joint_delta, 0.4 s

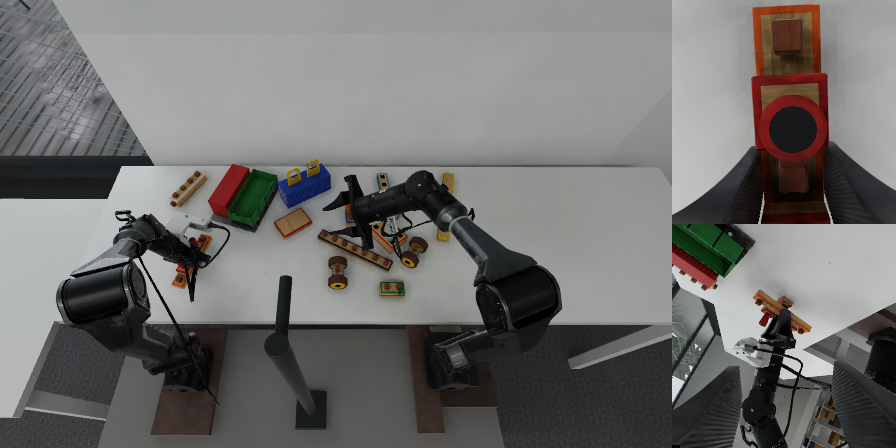R joints 21 85 -62 56 57 58, 262 -35 229, 10 79 -61, -87 -23 -44, 52. L joints 19 86 -41 -17 41 45, 259 344 47, 21 -9 -97, -28 -96 3, 31. Camera -175 -37 889, 54 0 -84, 0 -100 0

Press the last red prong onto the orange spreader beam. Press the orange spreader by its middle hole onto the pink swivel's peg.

R500500500500500500501 L501506505495470506469
